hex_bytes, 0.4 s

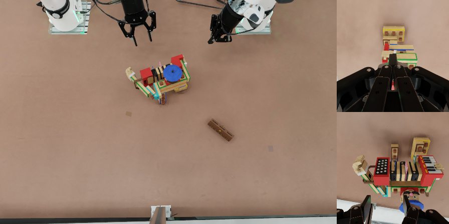R -86 735 535, 20 84 -51, 93 -1 36, 57. L 183 754 553, -34 94 -10, 35 3 -94, 1. Camera 1050, 1 95 32, 100 -2 0

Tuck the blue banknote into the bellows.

done
